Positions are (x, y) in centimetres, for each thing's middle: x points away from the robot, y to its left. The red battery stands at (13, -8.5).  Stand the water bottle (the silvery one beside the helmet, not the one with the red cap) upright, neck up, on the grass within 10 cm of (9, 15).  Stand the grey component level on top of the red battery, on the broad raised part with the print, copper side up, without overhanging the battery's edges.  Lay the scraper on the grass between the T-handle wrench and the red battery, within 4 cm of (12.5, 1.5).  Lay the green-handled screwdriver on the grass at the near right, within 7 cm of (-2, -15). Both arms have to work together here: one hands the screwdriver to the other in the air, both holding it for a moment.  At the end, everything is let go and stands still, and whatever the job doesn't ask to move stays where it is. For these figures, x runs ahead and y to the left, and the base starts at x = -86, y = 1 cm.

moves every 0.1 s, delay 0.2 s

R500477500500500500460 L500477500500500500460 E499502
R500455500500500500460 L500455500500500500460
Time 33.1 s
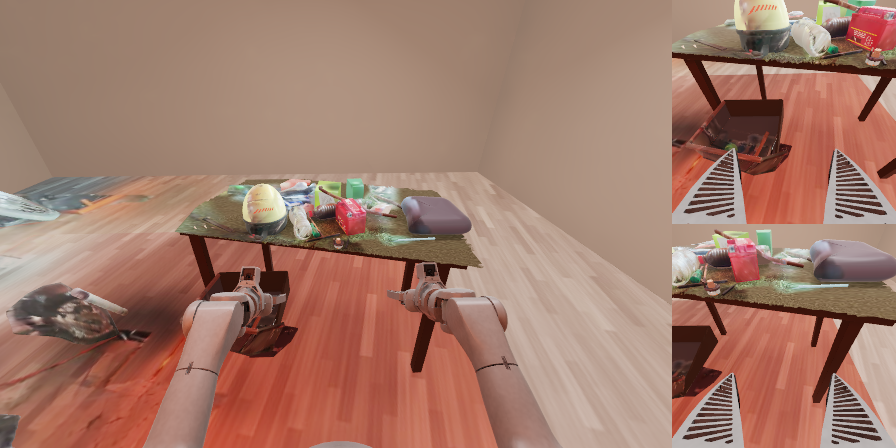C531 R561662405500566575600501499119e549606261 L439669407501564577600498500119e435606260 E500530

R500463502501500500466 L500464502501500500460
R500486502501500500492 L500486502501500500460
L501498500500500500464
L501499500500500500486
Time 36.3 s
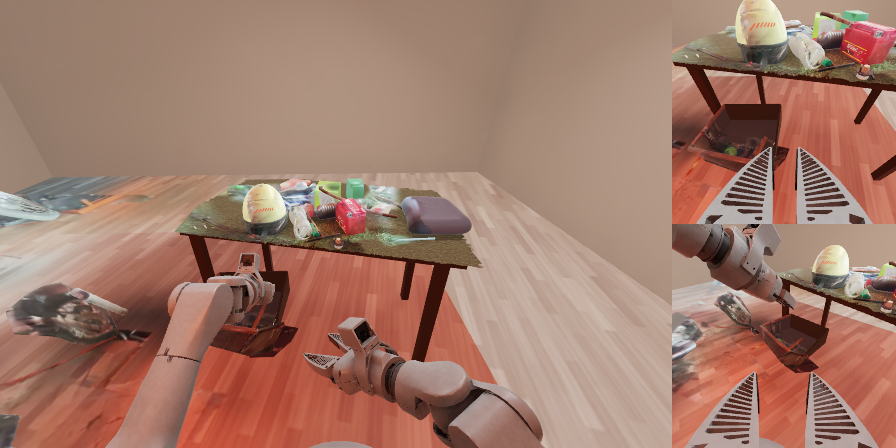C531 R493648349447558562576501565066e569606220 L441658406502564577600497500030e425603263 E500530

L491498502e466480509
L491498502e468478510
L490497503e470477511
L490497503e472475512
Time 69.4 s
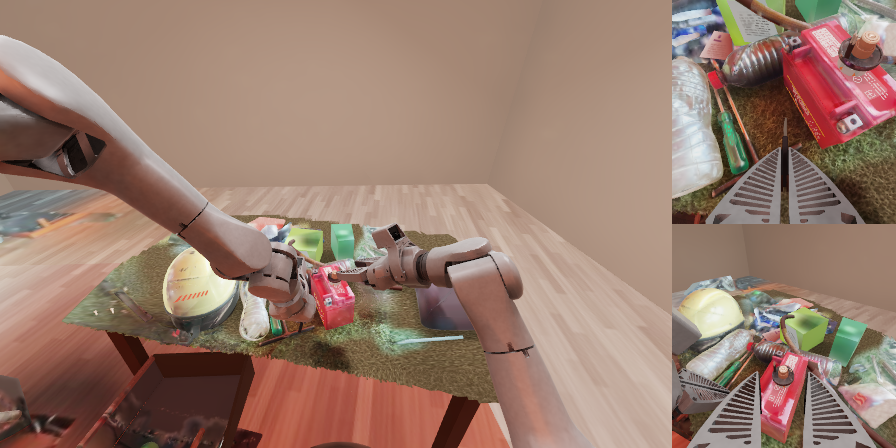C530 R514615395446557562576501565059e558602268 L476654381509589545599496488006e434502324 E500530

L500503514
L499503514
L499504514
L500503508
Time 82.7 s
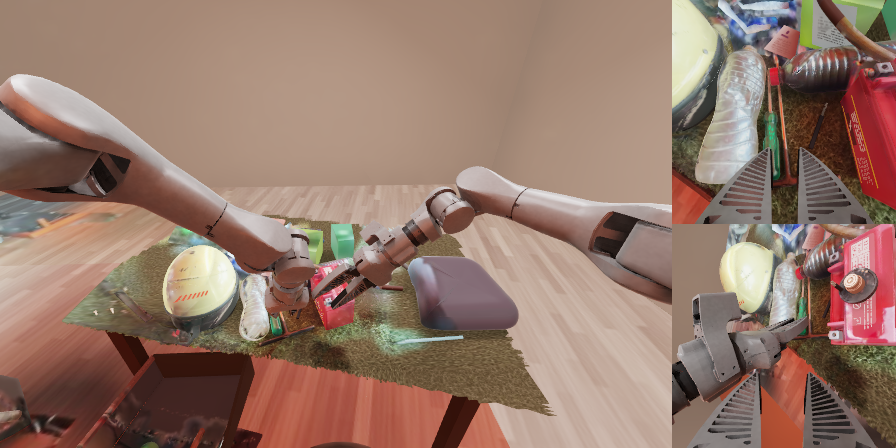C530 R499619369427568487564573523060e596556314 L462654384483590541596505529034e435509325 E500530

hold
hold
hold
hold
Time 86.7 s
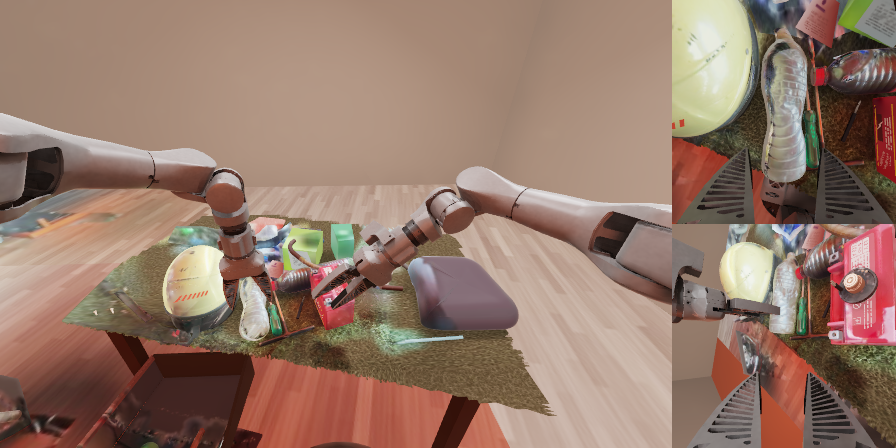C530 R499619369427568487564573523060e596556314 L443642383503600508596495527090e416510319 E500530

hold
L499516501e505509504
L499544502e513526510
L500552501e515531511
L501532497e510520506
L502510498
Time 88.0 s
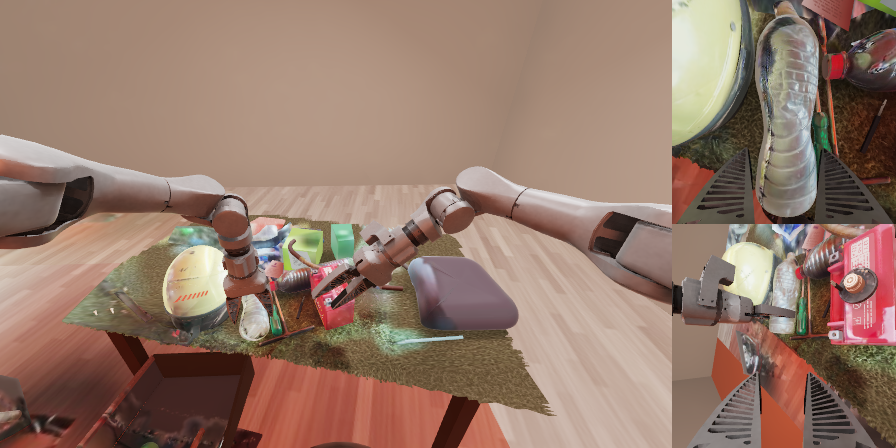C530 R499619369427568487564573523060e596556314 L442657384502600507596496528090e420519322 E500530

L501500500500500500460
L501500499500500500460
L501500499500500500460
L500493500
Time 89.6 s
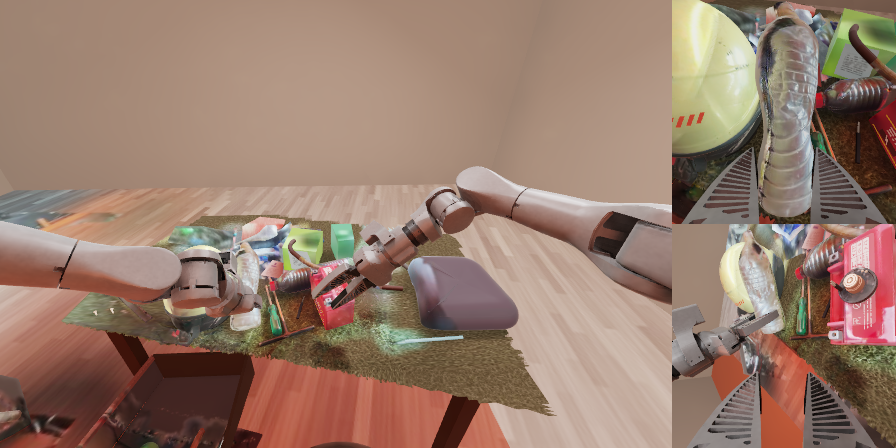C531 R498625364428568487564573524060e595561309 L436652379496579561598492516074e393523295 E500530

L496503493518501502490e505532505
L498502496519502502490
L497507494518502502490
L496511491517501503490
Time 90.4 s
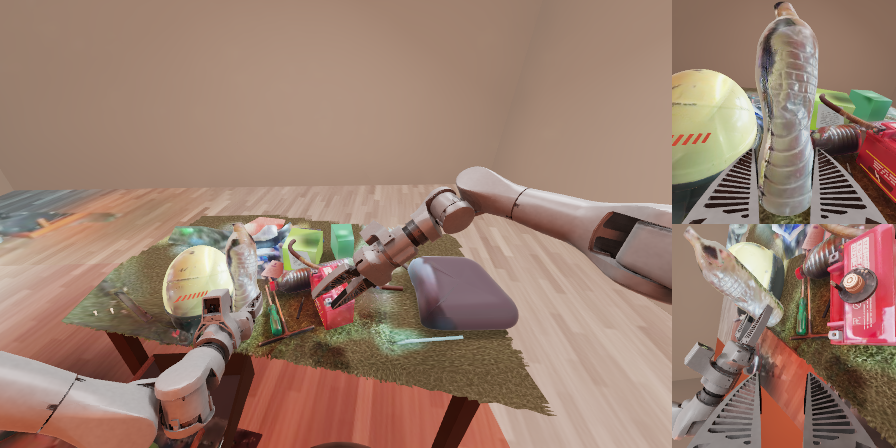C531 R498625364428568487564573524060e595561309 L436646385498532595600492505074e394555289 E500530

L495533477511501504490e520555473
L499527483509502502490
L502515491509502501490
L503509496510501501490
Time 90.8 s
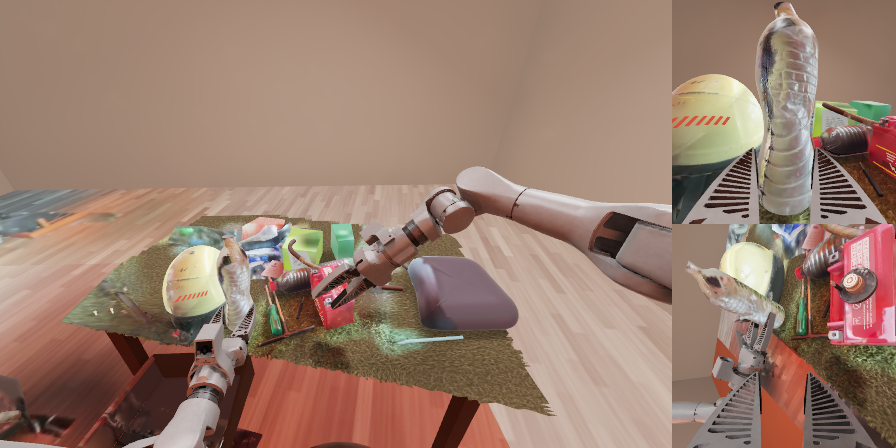C531 R498625364428568487564573524060e595561309 L431652381497511599600497503074e398577277 E500530

L502507498510501501490e527533485
L502507498509501501490e526530483
L503515491
L504512494
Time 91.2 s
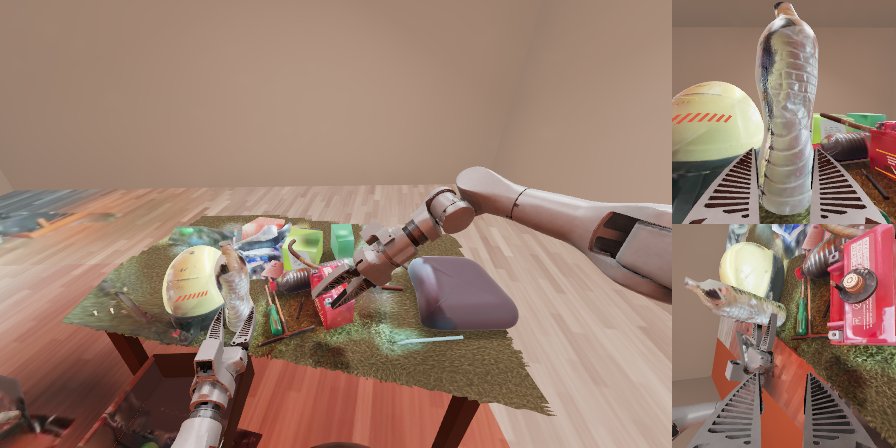C531 R498625364428568487564573524060e595561309 L431653381499495600600499501074e408588274 E500530

L502506499
L500505501e501506489
L499505501e500506486
L502512494
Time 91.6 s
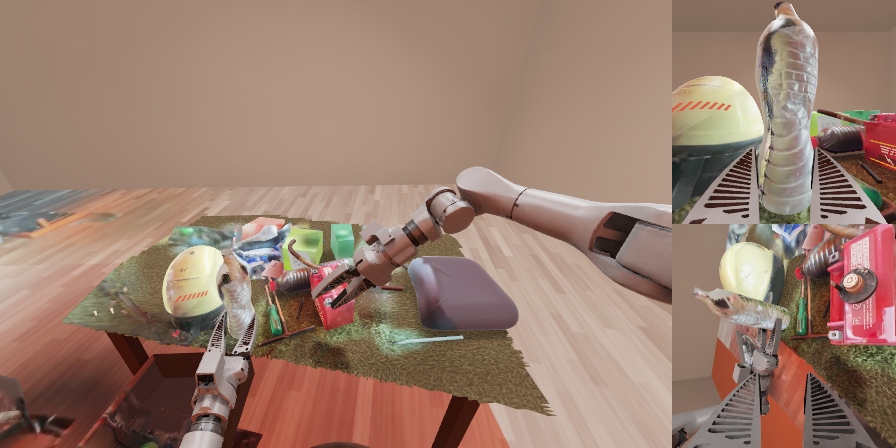C531 R498625364428568487564573524060e595561309 L432656380500493600600499500073e413593271 E500530

L503508496
L501503500
hold
hold
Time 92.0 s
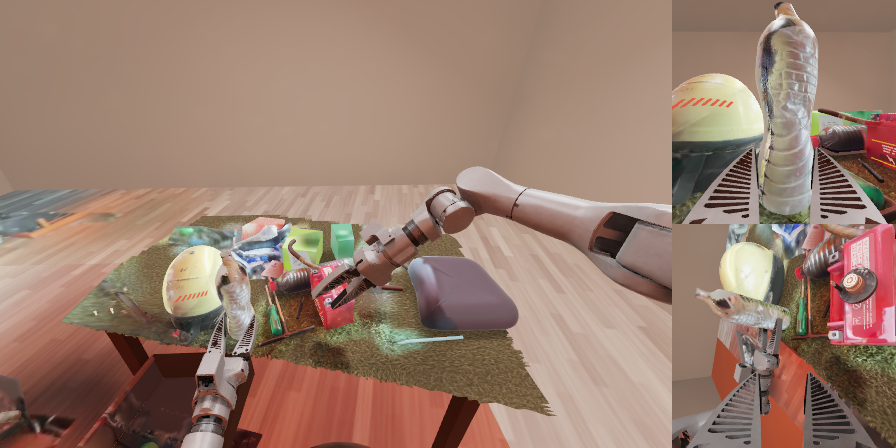C531 R498625364428568487564573524060e595561309 L432658379500493600600499500073e413595268 E500530

hold
hold
L500500501499500500536
L500500500499500500536
L498495496500500500533
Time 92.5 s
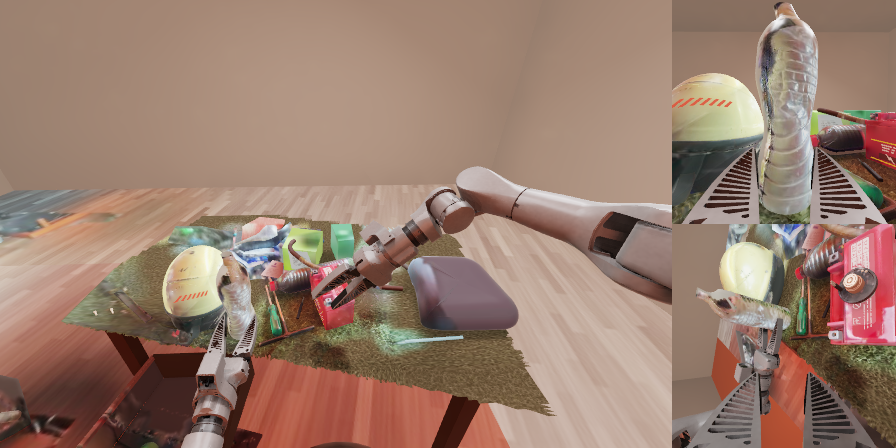C531 R498625364428568487564573524060e595561309 L432658380500493600600499500075e413595268 E500530

L498492491500499501508e486497483
L499480477492500501500e450471470
L502476460483501500500
L500462454479501500500e427423474
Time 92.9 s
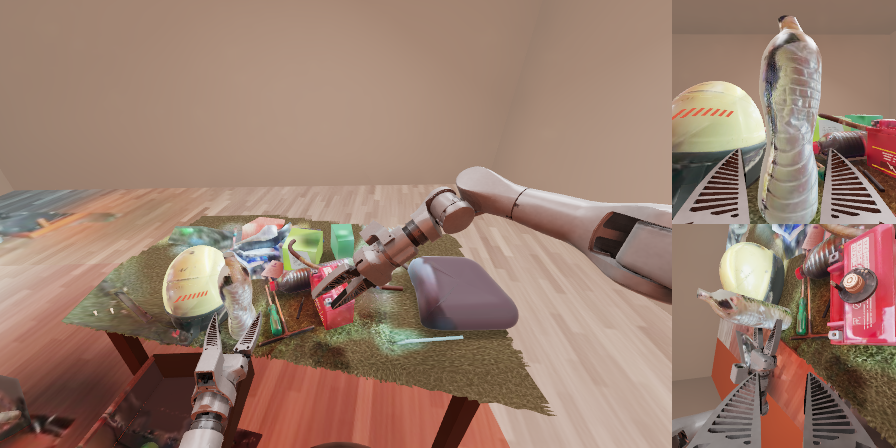C531 R498625364428568487564573524060e595561309 L432654378499494600600499501107e408592265 E500530

L498454450478500500500e435411479
L501467461483501501500e458433486
L502482475490502502500e478460494
L500496490497501502500
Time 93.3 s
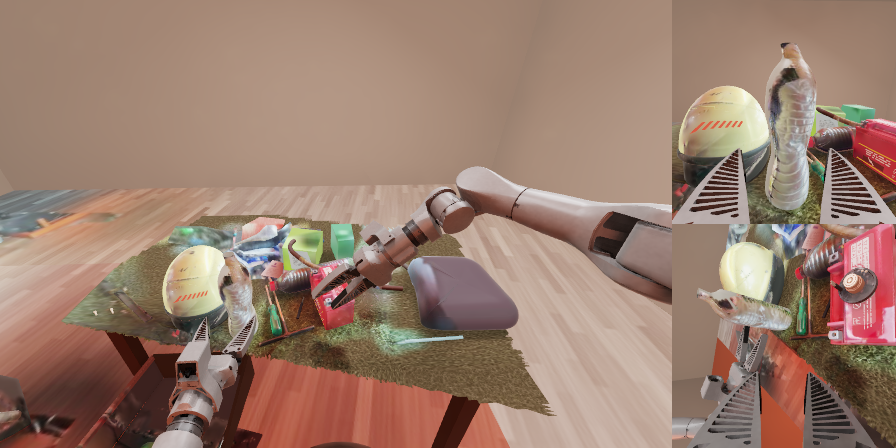C531 R498625364428568487564573524060e595561309 L433644366499514599600497501107e389574257 E500530

L497502498
hold
hold
hold
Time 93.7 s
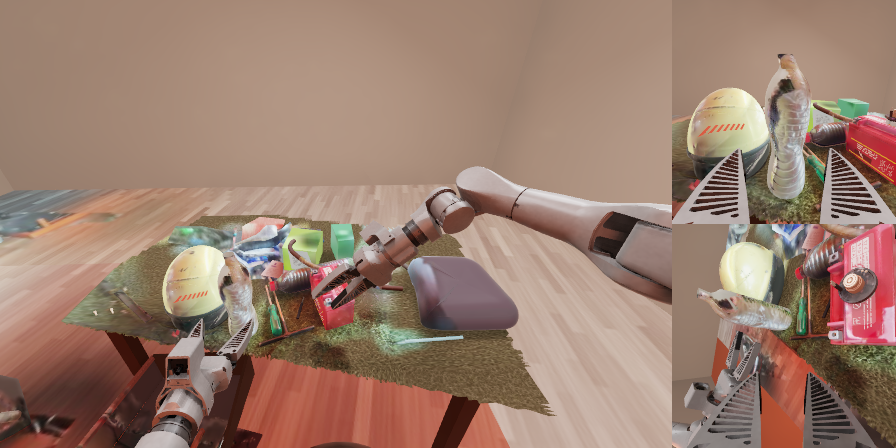C531 R498625364428568487564573524060e595561309 L433641361500519598600498500107e384565255 E500530

L499500500499499499500e500499501
L499502503498498497500e500499503
L499502507497497495500e501499507
L500502511497496493500e501499511
L502501515496495490500e502498514
L502501518495494487500e502497517
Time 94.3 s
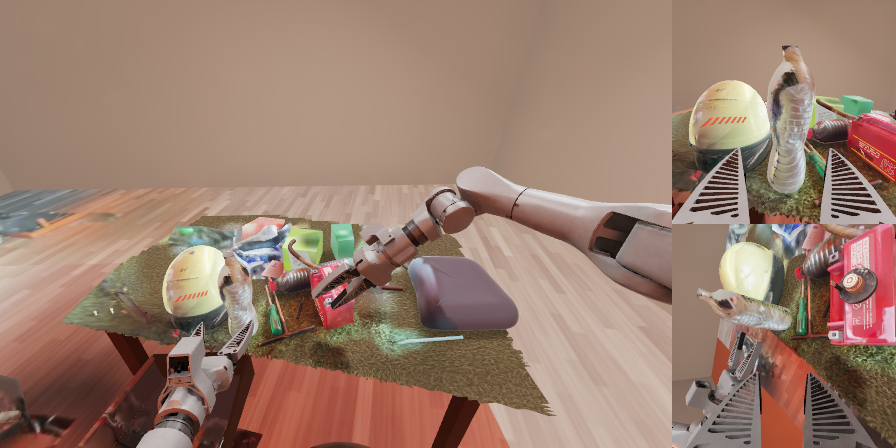C531 R498625364428568487564573524060e595561309 L433644361498524597600494503107e385565257 E500530

L505501519494493486500e503495520
L506501519494493486500e503494523
L508501519493492485500e503492524
L508500518492492485500e503489525
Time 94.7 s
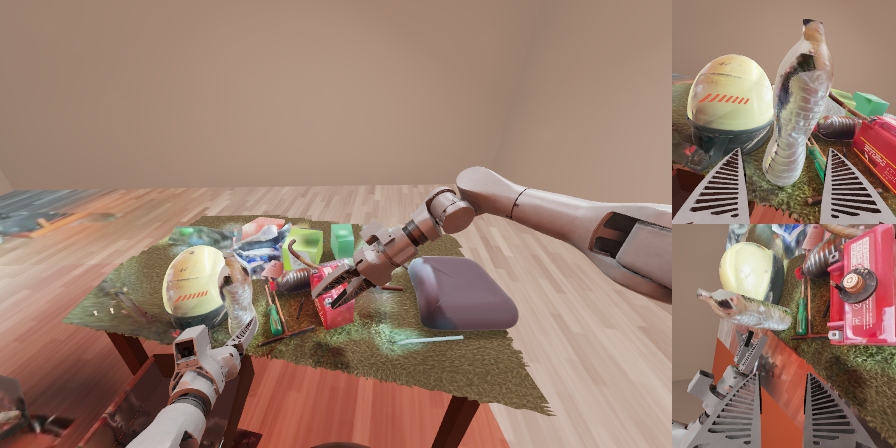C531 R498625364428568487564573524060e595561309 L434650364494535594597479514107e385564263 E500530

L511501514491492485500e503486526
L510501512490492486500e503483526
L510500509490492487500e503480525
L509499505490492488500e503478524
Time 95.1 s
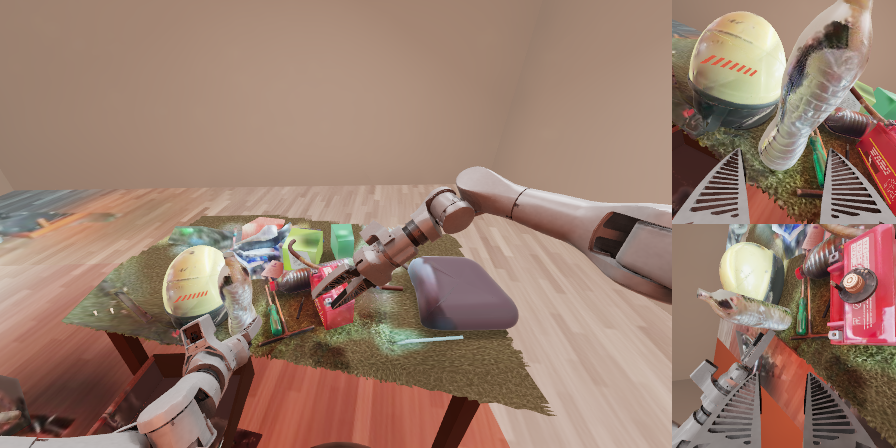C531 R498625364428568487564573524060e595561309 L437657365492551585588464530107e387561272 E500530

L507498501490492489500e503476523
L504497497490492491500e502475520
L502496495490492493500e502474518
L500497490490492494500e502474516
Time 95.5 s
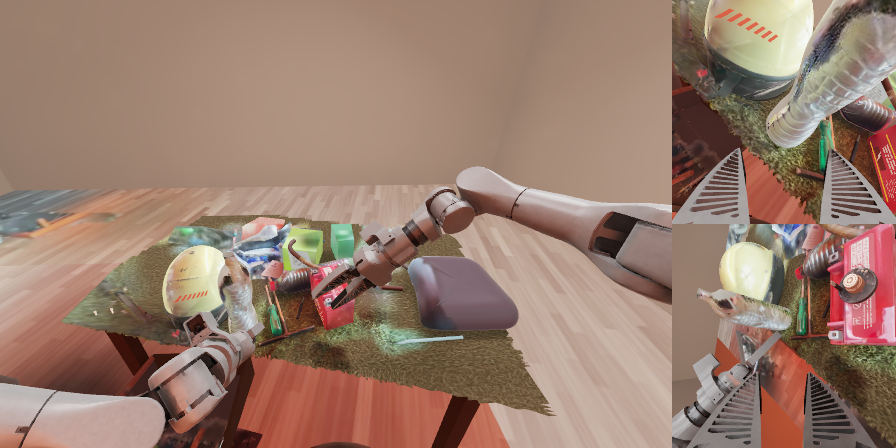C531 R498625364428568487564573524060e595561309 L440662360492568573578459548107e388553281 E500530

L497495488490492495500e501474513
L496493488491493496500e501474510
L495493488493494497500e501477508
L494493490494494498500e501481506
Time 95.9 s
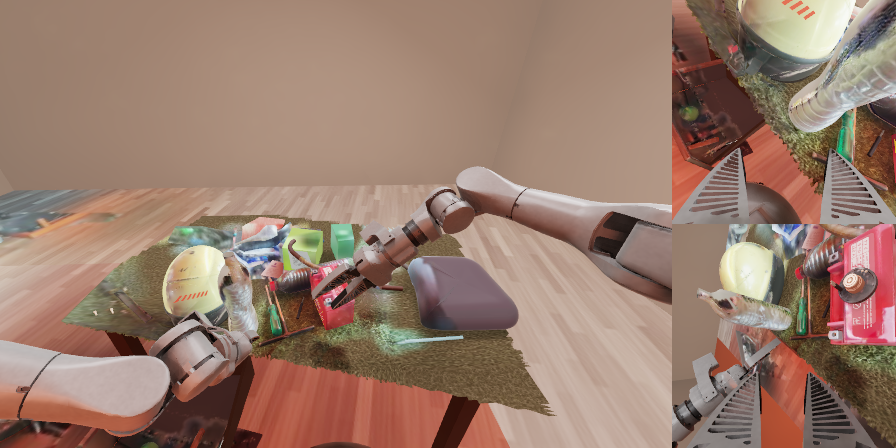C531 R498625364428568487564573524060e595561309 L439665351489581558569464563107e389544287 E500530

L495493492495495499500e501484505
L496495492496496499500e501488503
L497496496498497499500e500493502
L499496501e500497501
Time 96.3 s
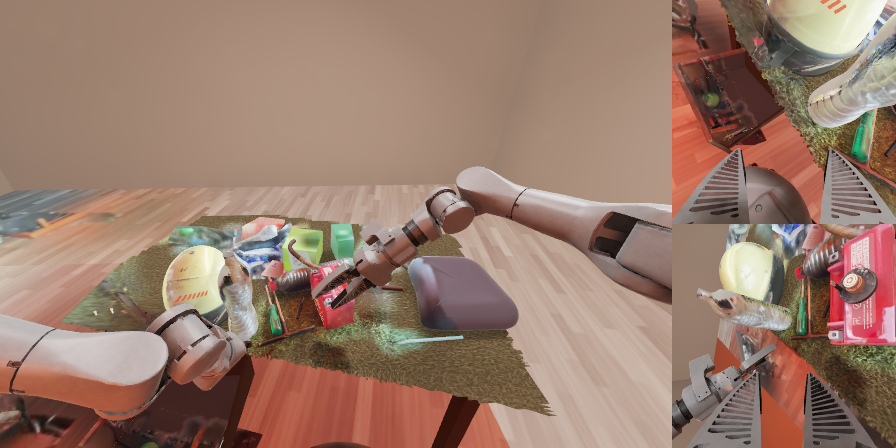C531 R498625364428568487564573524060e595561309 L436664344487586549563469571107e389537289 E500530

L500498501
hold
hold
hold
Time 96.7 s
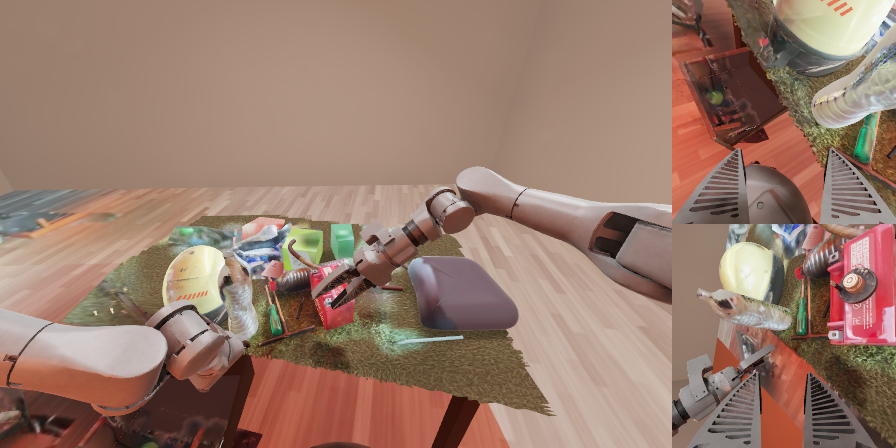C531 R498625364428568487564573524060e595561309 L436664344487587548562470572107e389536290 E500530

L503500502500501500500e503499504
L510503508499505502500e509496514
L520505517497511503500e518491526
L529506523496516505500e528485535
L534503531496518507500e537480541
L536500534496520508500e545475542
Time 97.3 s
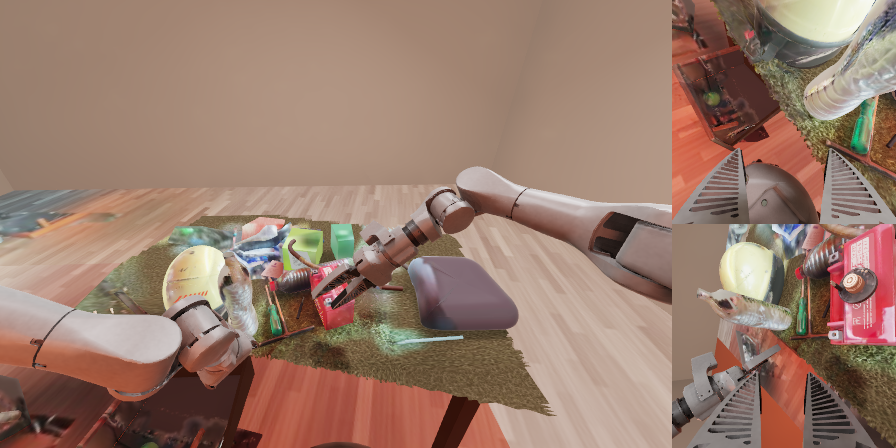C531 R498625364428568487564573524060e595561309 L441666346489588545569474567107e394533296 E500530

L537495536497520508500e550469538
L534489536498518508500e553467532
L532485535499516508500e552468525
L527484531499513507500e547471517
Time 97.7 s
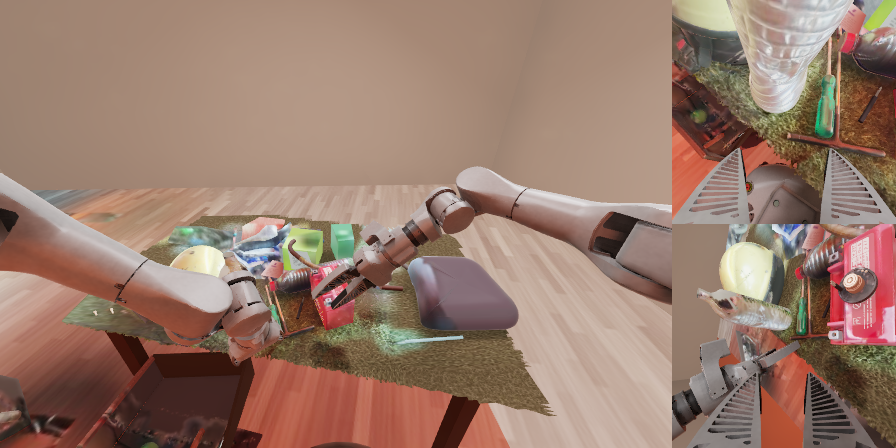C531 R498625364428568487564573524060e595561309 L452666358490590542586486550107e410524311 E500530

L521486523499510506500e537477511
L514490515500506504500e524485506
L507495507500503501500e510494502
L502499502
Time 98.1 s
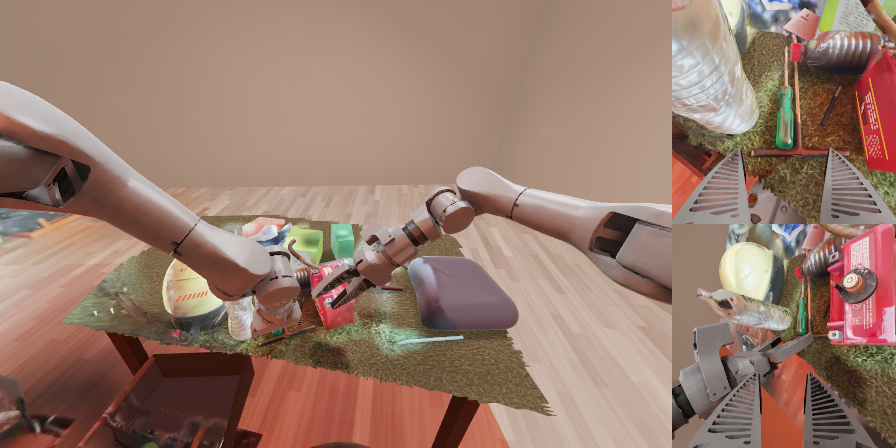C531 R498625364428568487564573524060e595561309 L461661368489590542593495536107e426514318 E500530

hold
hold
hold
L498501501500500500460
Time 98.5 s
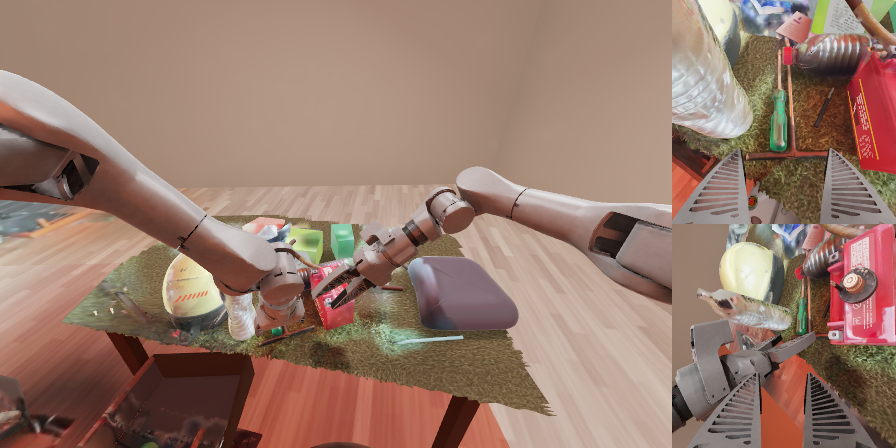C531 R498625364428568487564573524060e595561309 L462661369489590542594495534107e429513318 E500530

L497502502500500500460
L497502503500500500460
L497502504500500500471
L497503503500501500479
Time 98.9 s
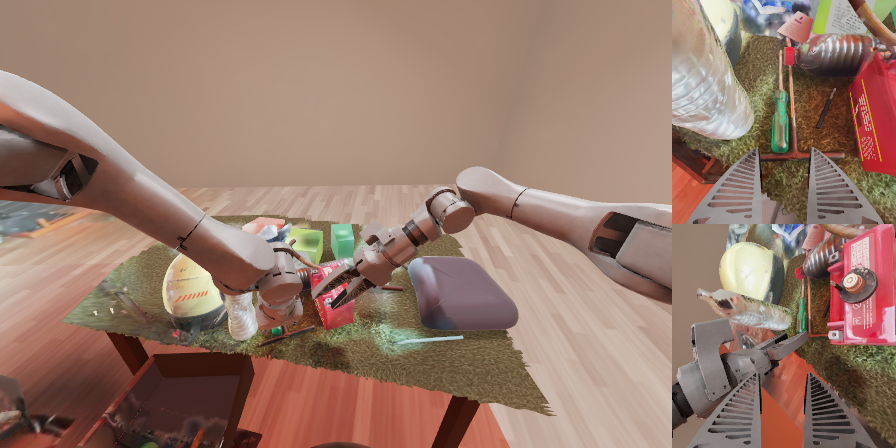C531 R498625364428568487564573524060e595561309 L461661370489590542594495534060e428513318 E500530

L497503502
L497503503
L497502504
L497503504
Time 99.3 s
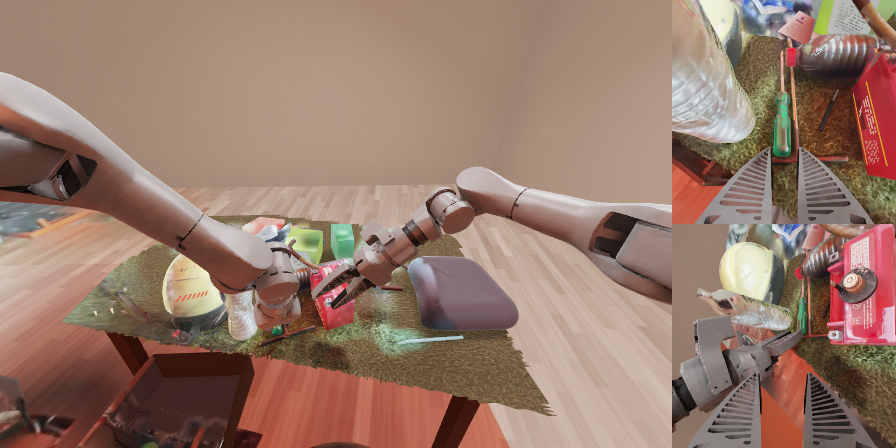C531 R498625364428568487564573524060e595561309 L460662371489590542594495534033e428513318 E500530

L498503503
L498504503
L498504503
L497504503
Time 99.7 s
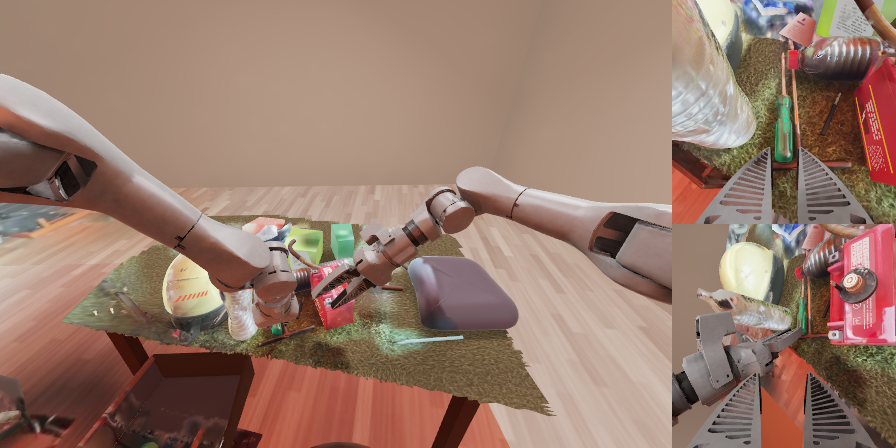C531 R498625364428568487564573524060e595561309 L458662372489590542594495534033e427513318 E500530

L497503503
L497503503
L497503503e495506499
L497504502e494506499
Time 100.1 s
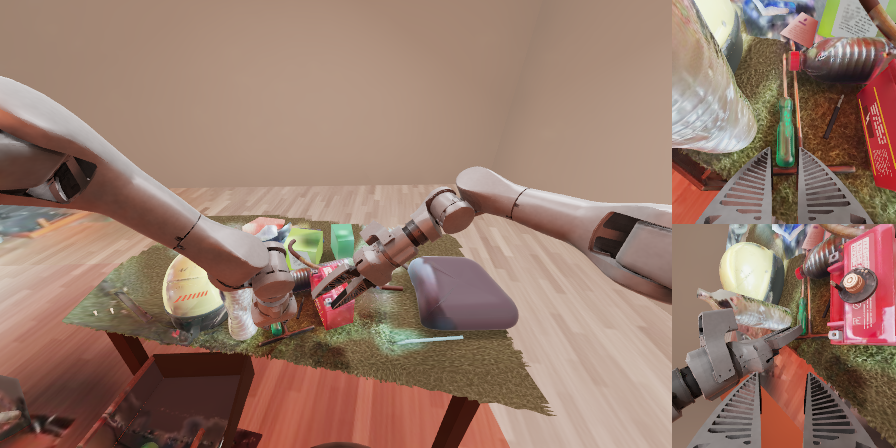C531 R498625364428568487564573524060e595561309 L457663373489590542594495534033e427514318 E500530

L497504500
L499504500
L500504501
L501505500
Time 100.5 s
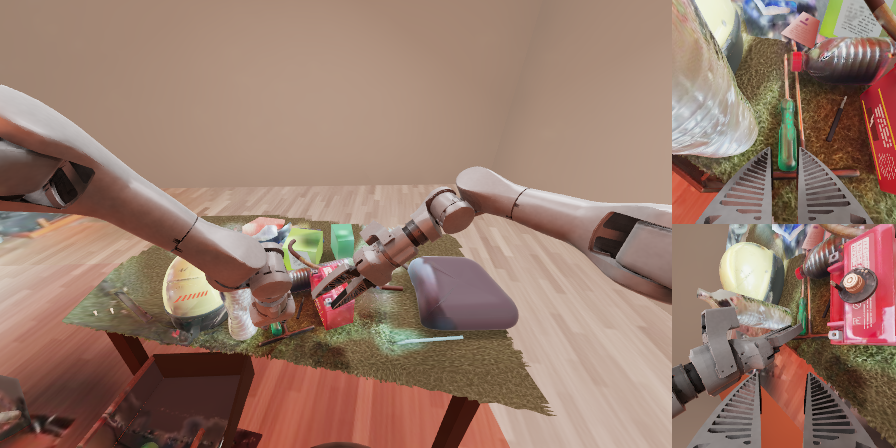C531 R498625364428568487564573524060e595561309 L456664374490590542594495534033e426516318 E500530

L503506500
L503506500
L502504501
L502503501
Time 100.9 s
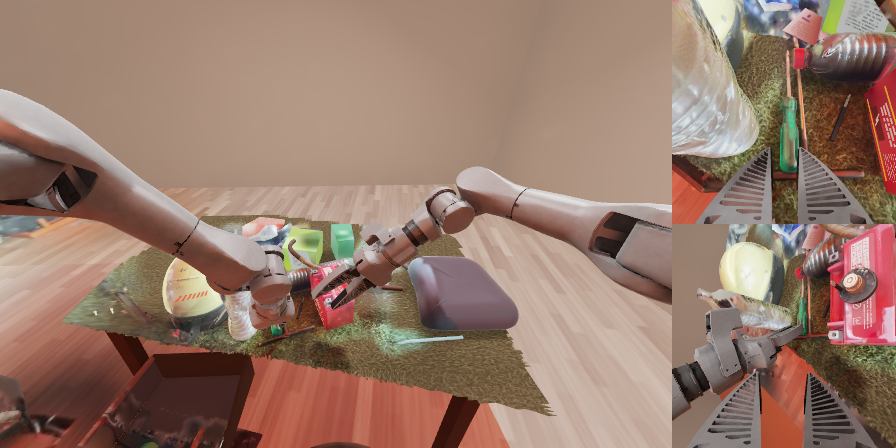C531 R498625364428568487564573524060e595561309 L456666374489590541594495534033e426517318 E500530

L502504501
L502505501
L502505502
L502505502
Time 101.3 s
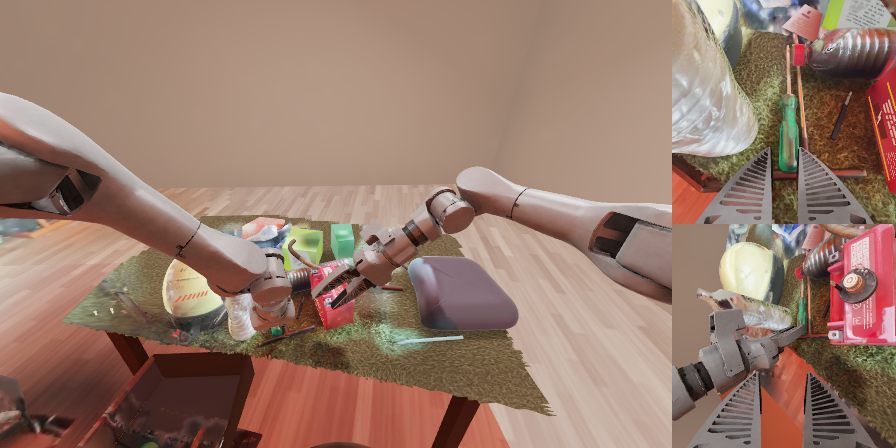C531 R498625364428568487564573524060e595561309 L456668374489591541594495534033e426518318 E500530

L502504502
L502501502
L502500502
L502500502
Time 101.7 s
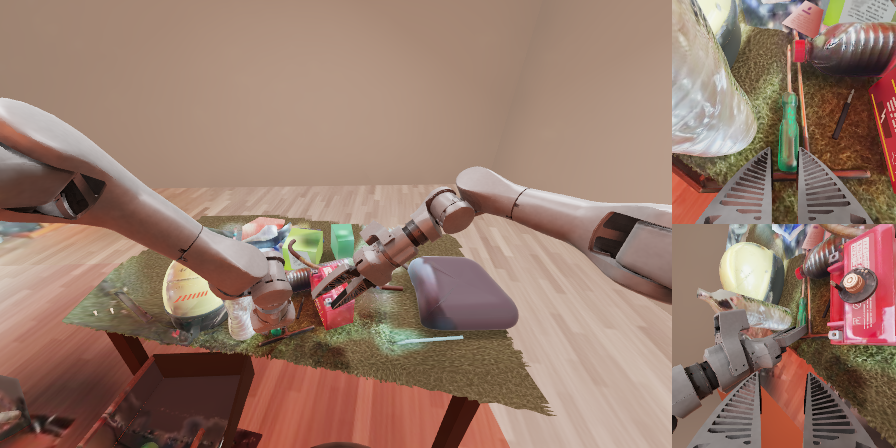C531 R498625364428568487564573524060e595561309 L456669374489591541594496534033e427519319 E500530

L502500502
L502500502
L502499502
L501499501
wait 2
L501500501500501500468
L501500501500501500468
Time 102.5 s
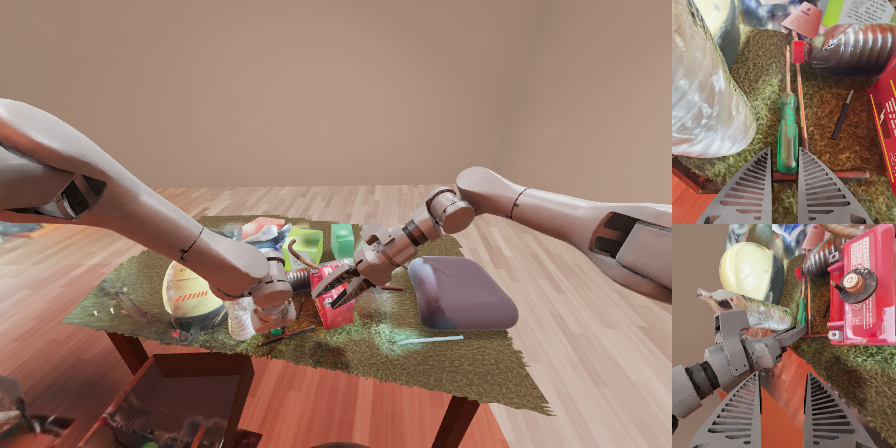C531 R498625364428568487564573524060e595561309 L456669374489590542594495534033e427519319 E500530

L500500500500501500477
L500500500500500500477
L500500499500500501477
L501495500497500500490
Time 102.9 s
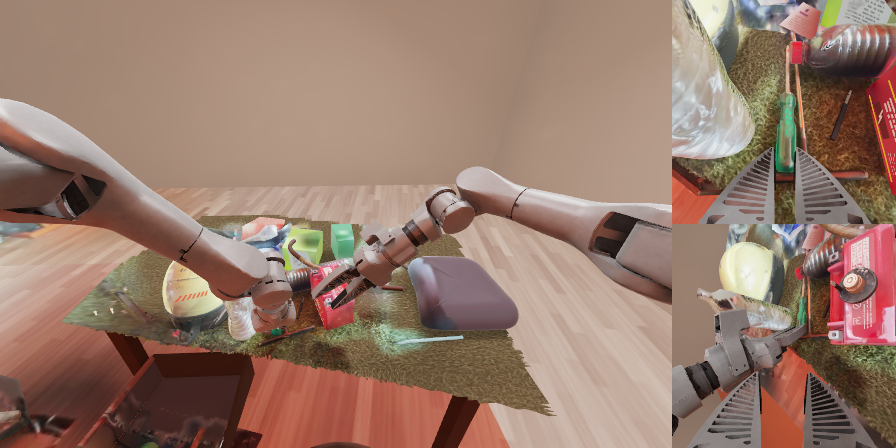C531 R498625364428568487564573524060e595561309 L456669374490590542594495533025e427519319 E500530

L502490500494499498490
L501487500494498498490
L500487499495498498490
L501492493497499499490e490497496
